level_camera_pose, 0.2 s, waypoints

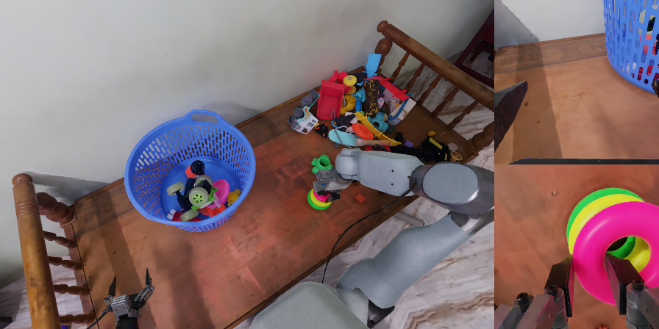R 332 998 419, 0 100 1, -11 -1 99, 27. L -384 911 119, -25 26 93, 97 0 26, 101. Camera 1081, 0 86 51, 100 0 0
R583749355500600501489499599027 L404728280475526593597500526101

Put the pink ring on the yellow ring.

R583752354500600500489500599000
